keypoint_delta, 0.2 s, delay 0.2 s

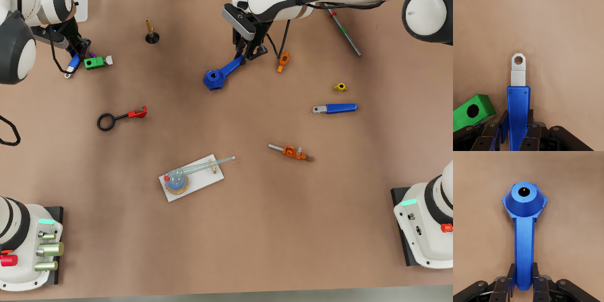R 28 1044 691, -35 89 -29, -63 1 77, 24. L -493 1051 712, -4 99 -12, -93 1 36, 27. Camera 1067, -2 94 34, 100 2 0

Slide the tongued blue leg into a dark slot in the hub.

R498501502486501519516500483 L500501501525500490476500510
